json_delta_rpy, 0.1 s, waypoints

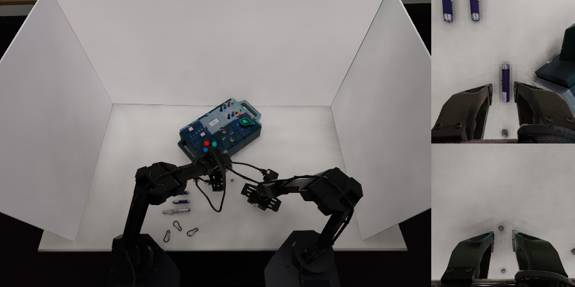R 209 -146 30, 6 11 -99, 50 86 13, 22. L 314 33 48, 10 26 -96, 99 2 11, 28. Camera -127 5 1078, 51 0 -86, -3 -100 -2

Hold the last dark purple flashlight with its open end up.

{"right": {"position": {"x": 0.0, "y": 0.2, "z": -0.2}, "rotation": {"roll": 0.0, "pitch": -0.1, "yaw": 0.0}, "grip": 0.34}, "left": {"position": {"x": 7.1, "y": -6.5, "z": -5.4}, "rotation": {"roll": -0.1, "pitch": -2.1, "yaw": 0.6}, "grip": 0.43}}
